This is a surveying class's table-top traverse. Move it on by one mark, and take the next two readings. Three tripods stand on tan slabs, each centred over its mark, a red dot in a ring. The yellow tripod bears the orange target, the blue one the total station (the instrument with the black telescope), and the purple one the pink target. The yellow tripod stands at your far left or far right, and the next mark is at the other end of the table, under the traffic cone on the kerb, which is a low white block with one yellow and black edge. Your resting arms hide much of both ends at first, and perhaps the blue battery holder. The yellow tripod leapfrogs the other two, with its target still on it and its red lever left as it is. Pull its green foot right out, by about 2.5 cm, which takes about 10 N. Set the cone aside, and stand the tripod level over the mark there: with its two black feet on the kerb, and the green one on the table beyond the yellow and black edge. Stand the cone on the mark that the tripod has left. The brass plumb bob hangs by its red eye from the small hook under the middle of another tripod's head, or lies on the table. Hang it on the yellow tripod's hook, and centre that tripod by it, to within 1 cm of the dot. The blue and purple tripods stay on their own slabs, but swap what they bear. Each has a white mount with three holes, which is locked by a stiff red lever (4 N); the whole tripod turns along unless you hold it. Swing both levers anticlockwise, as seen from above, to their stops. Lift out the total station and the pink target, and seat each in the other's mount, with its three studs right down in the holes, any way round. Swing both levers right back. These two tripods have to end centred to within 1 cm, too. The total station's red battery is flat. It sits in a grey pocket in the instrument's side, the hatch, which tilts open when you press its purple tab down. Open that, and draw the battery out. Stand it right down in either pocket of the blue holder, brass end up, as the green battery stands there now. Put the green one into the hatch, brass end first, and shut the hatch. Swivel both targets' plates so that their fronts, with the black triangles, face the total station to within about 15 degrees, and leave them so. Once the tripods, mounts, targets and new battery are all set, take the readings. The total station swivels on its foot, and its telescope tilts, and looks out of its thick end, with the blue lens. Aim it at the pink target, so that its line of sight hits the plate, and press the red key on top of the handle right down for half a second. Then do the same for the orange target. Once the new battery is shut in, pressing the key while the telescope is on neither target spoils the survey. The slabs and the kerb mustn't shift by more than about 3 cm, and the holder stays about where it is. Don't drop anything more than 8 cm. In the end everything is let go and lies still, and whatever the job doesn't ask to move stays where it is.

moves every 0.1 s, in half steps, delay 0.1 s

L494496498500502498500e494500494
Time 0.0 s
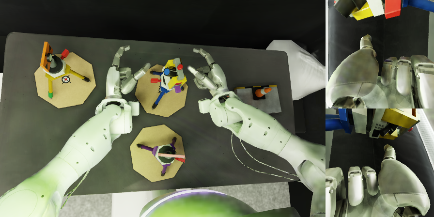C576 R557672320409496541468446422093e642634230 L513672318577491563448548570095e451637211

L479486488498506494500e477498478
L461470477497512492500e457494459
L444454466496518494500e442486440
L433438451496524498500e433478423
L430428435497528508500e432466413
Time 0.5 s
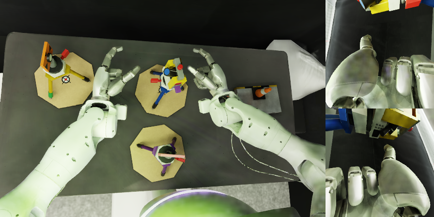C576 R557672320409496541468446422093e642634230 L505664312584488554459552575095e442634201

L435428419498532522500e436452407
L444436410497536536500e444440410
L455450405497534548500e456432417
L462466407494530554500e467430426
L468482418492526552500e478436440
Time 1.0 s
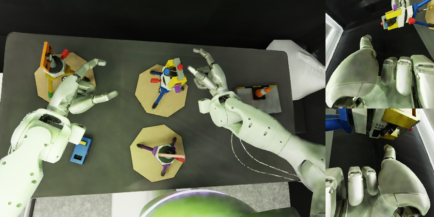C576 R557672320409496541468446422093e642634230 L490647288595517524470544585095e427620179

L474492438493518544500e487450457
L485498463496510528500e494470476
L495500486497504510500e499488492
hold
hold
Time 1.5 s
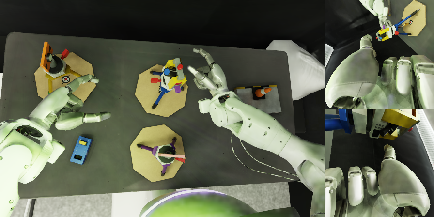C576 R557672320409496541468446422093e643634229 L486645277589543512469540586095e424611170

hold
hold
R510496499e508500495
R534486494498492500500e530496478
R565476489496486496500e555490458
R594468478497482488500e570480439
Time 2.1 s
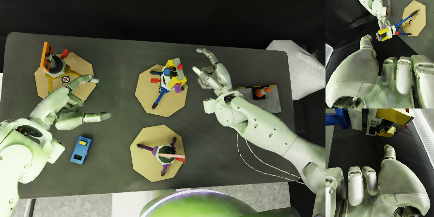C576 R562669319407497537471445421093e647633225 L486645277589543512469540586095e424611170

R613466466498476476500e577468425
R623470456499476462500e576456421
R622478448497478452500e566446422
R612486450498480448500e551444431
R591492458497486454500e536452448
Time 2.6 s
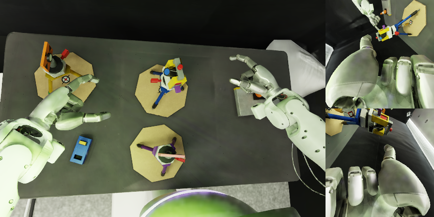C576 R592661308405529515472453416093e665623207 L486645277589543512469540586095e424611170

R558496474496494470500e520468469
R523500490499498488500e507488488
R504500498
hold
hold
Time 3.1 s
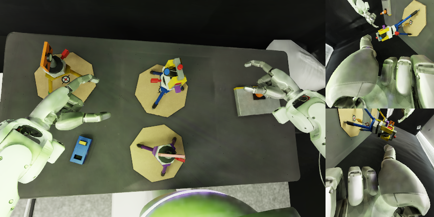C576 R602661303412546510468457416093e669617201 L486645277589543512469540586095e424611170

hold
R500502502e500502500
R506504506504502498500e498510500
R513510513510504499500e496520496
R521518519514506497500e494528496
R531524522516508495500e493536491
R545530521516512495500e491542483
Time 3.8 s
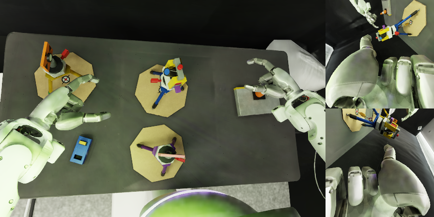C576 R606663307413547518464466413093e668622199 L486645277589543512469540586095e424611170

R559538514517514493500e492544475
R574544507517516491500e490542467
R588550498515520489500e491540461
R597554489511522487500e491536455
R600556479509520487500e491532453
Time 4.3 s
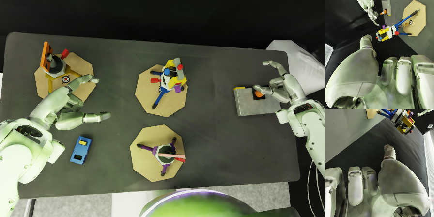C576 R626674309422550538448484416093e666632192 L486645277589543512469540586095e424611170

R596552471505518486500e493524455
R584544468503516486500e495516460
R566534473503512488500e496512470
R539520483500508494500e497506482
R515508493e498502494
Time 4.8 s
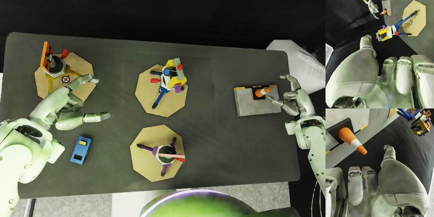C576 R648684302435557551436494424093e665638182 L486645277589543512469540586095e424611170

R504502498
hold
hold
hold
R500502500500500500460
R500500500500500500460
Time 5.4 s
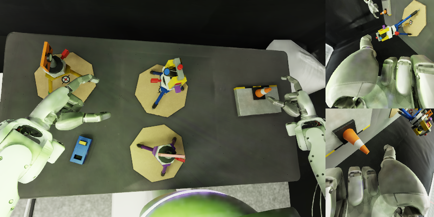C576 R649685302436557551435494424080e665638181 L486645277589543512469540586095e424611170

R500500500500500500484
hold
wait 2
R498510504
R494518506
R492516505
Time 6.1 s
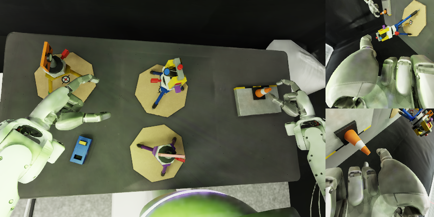C576 R648687302436557551435494424050e664639181 L486645277589543512469540586095e424611170

R494516506
R494516506
R494514506
R496510504
R496510504
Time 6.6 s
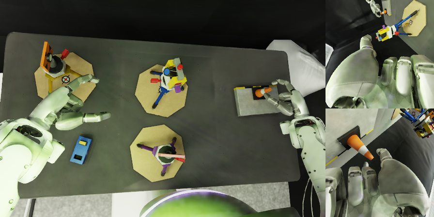C576 R647691304436557551435494424050e662642183 L486645277589543512469540586095e424611170

R496510504
R496510504
R496508504
R496508502
R498508502
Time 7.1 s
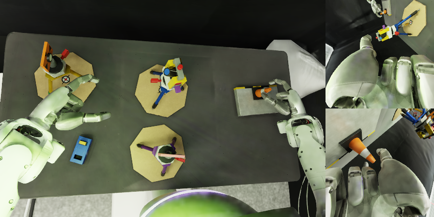C576 R646693304436557551435494424050e661644185 L486645277589543512469540586095e424611170

R498504502
R500500500500498500460
R500500500500498500460
R500500500500500500486
R498500500500500500493
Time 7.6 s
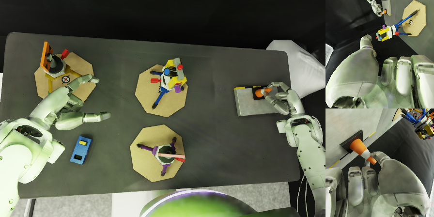C576 R646694305435557551435494424016e660644185 L486645277589543512469540586095e424611170

R500500500500500500493
R500500500500500500493
R500488500
R500476500
R500478500
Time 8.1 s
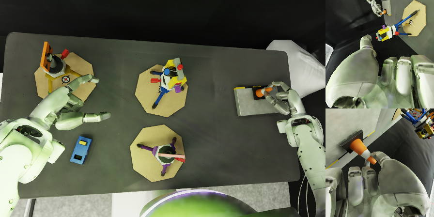C576 R646692305435557551435494424016e661644185 L486645277589543512469540586095e424611170

R500490500
hold
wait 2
R494500502e500500502
R472500504500494500490e499498508
R445500506502488500490e501498514
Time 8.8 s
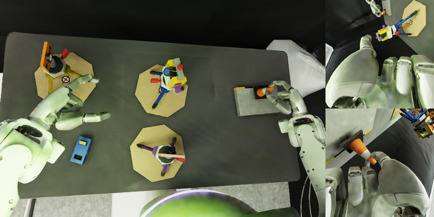C576 R644690305435557550436494423016e662642185 L486645277589543512469540586095e424611170

R421498507504486500490e501496520
R402498503504482500490e500494524
R390498498504478500490e500494528
R380498490506476500490e500490530
R377500477504476498490e502488532
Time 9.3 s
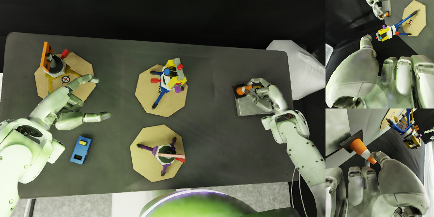C576 R618691305427555540450496413016e662641191 L486645277589543512469540586095e424611170

R382502468502476498490e502484532
R389504458502476500490e502484532
R399506451502478500490e502482530
R412510444502480500490e502482528
R426510441500482500490e502480524
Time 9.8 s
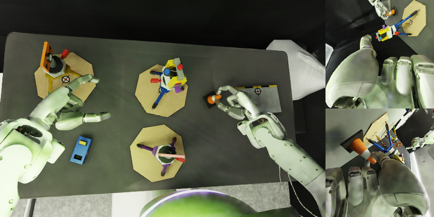C576 R585693291420555522473498404016e662636200 L486645277589543512469540586095e424611170

R440510440498484498490e503480520
R454512445498486498490e503482518
R465512449498488500490e503484514
R475508458498492500490e503486510
R484504471498494498490e501490508
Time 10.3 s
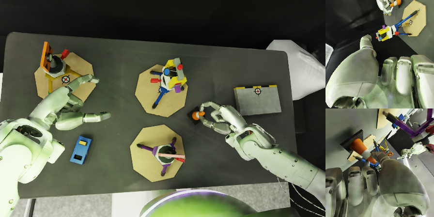C576 R573696276418556510485496401016e663632204 L486645277589543512469540586095e424611170

R491502485e502494504
R498500496e500498502
R500500500
hold
hold
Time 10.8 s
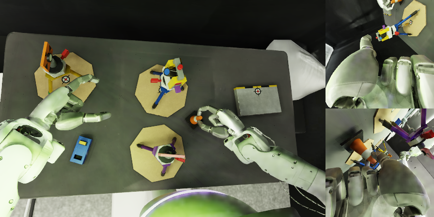C576 R572697275418557509486495401016e663631205 L486645277589543512469540586095e424611170

hold
R500510500
R500518500
R498520498
R498510498500500500531
R498502500500500500531
R500502500500500500519
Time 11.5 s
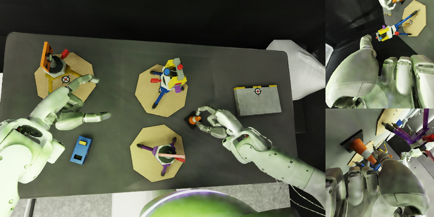C576 R572700275418557509486496401031e662632205 L486645277589543512469540586095e424611170

hold
hold
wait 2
R506490498
R512478499
R510484501
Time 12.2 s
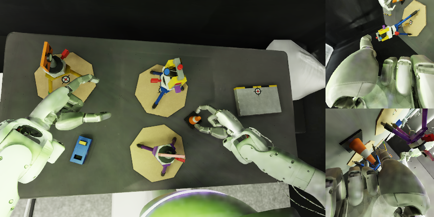C576 R572698274418557509486496401042e663632205 L486645277589543512469540586095e424611170

R508486501
R512480499
R510486499
R510486499
R512478499
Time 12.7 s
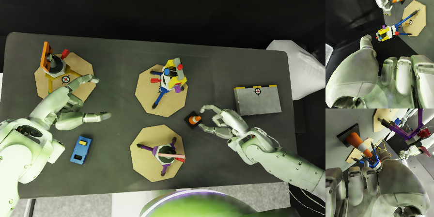C576 R575694274418557509486496401042e665628203 L486645277589543512469540586095e424611170

R508486501
R504496502
hold
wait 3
L495490514506494496500e500502500
L481462543519482491500e502510502
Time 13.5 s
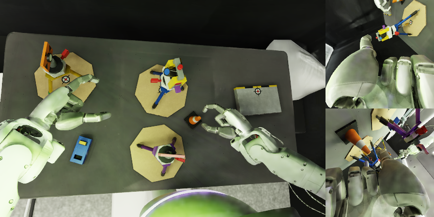C576 R576692274418557509486496401042e666626203 L486644278590542514468539587095e424611170

L463432566529468484500e502518502
L447420570533460480500e504522500
L442430556529462484500e504522498
L458454533519474489500e502516498
L483484511506490494500e502506498
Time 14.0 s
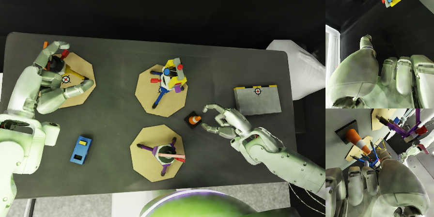C576 R576692274418557509486496401042e666626203 L474627293585523548447523582095e425615170

L496498502
hold
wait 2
L483514511502492500500e504514504
L441552540510474501500e513550511
L398606557514454503500e529590514
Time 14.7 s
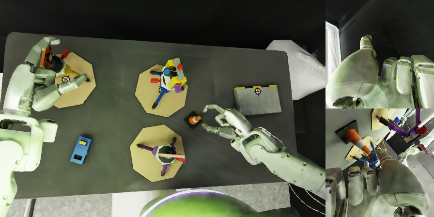C576 R576692274418557509486496401042e666626203 L469629296580520556441521578095e426620171

L379654544514444507500e545614509
L389680512509442513500e558614498
L421670484501452514500e557594490
L457614479499472508500e541558491
L487544491500490502500e516522497
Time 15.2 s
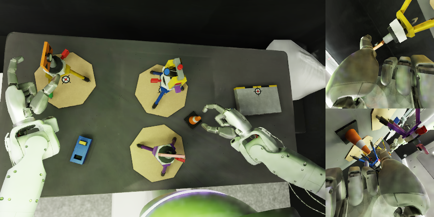C576 R576692274418557509486496401042e666626203 L442668301545520587411507544095e437644171

L498506500
hold
hold
hold
L500500500500500502460
L500500500500500500460
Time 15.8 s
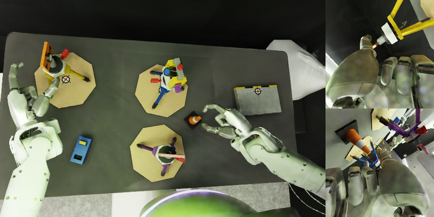C576 R576692274418557509486496401042e666626203 L441671301542521588409507542082e439646171

L500500500500500500478
L500500500500500500493
hold
hold
hold
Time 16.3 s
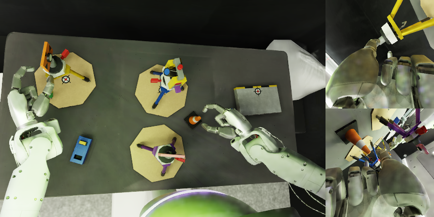C576 R576692274418557509486496401042e666626203 L441671301542521588409507542046e439646172

hold
L507500509
L513500519
L511500519
L511500519
L513500519
L513498519
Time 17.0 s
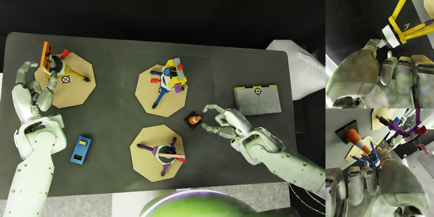C576 R576692274418557509486496401042e666626203 L444671305542521588409507541046e441648175

L511500517
L511500515
L511500515
L509500513
L505500508
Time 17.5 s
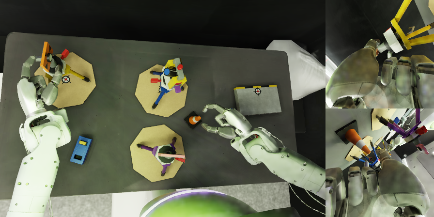C576 R576692274418557509486496401042e666626203 L447671309542521588409507541046e443650179

L502496504498500500486
L502492502498500500486
L500494502500500500475
L500498500500500500480
L500500500500500500493
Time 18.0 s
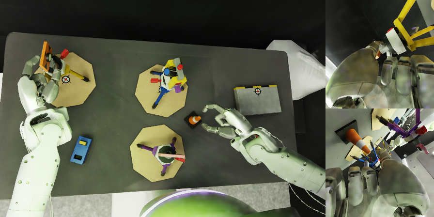C576 R576692274418557509486496401042e666626203 L447670310542521588409507541020e443649180

L500500500500500500493
L500500500500500500493
L500488500
L500478500
L498472500
L498472500
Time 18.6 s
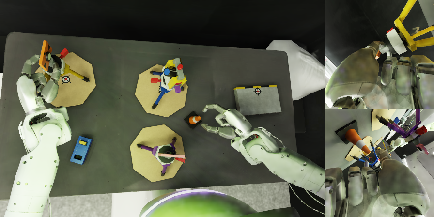C576 R576692274418557509486496401042e666626203 L447668310542522588409508541020e442648179

L498482502
L498494502
hold
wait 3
L515496487502510502490e493494487
L555490454502532506490e479480460
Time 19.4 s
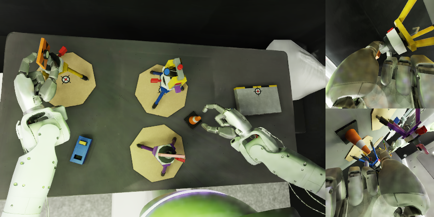C576 R576692274418557509486496401042e666626203 L449664309545521587411507544020e439645176

L606482411500558506490e463460433
L649474374498578504490e455440427
L669470351498584500490e458430437
L652472356496574494490e467434458
L597482403494548494490e479456479
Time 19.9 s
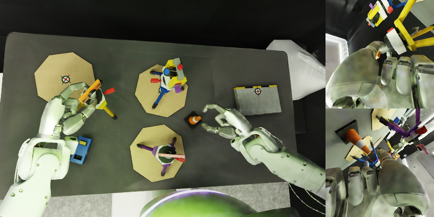C576 R576692274418557509486496401042e666626203 L487657276589521540458507591020e431634163

L535494462498518498490e492482493
L504500494
hold
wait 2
R491484519500502504500e495504508
R465438572501506514500e484512529
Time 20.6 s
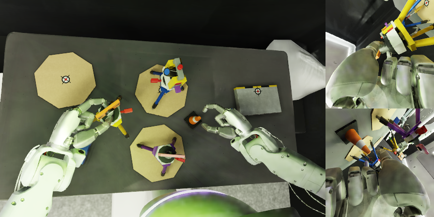C576 R576691275418556509486495401042e665626204 L491656271592520532466508594020e429630161

R435376628502510526500e468518556
R409314652503508538500e453514577
R396264641503502544500e442502590
R392238607501492546500e435488592
R401246565501486542500e436476584
